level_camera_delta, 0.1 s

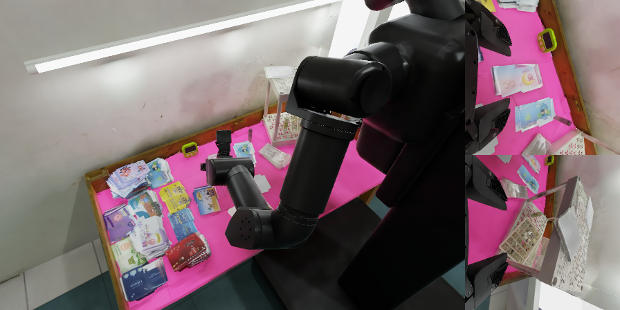R 431 713 858, -53 58 62, 77 2 64, 82. L -49 857 741, -11 72 69, 99 6 10, 82. Camera 919, 0 73 68, 100 0 0

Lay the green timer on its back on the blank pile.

L469498520504490500500
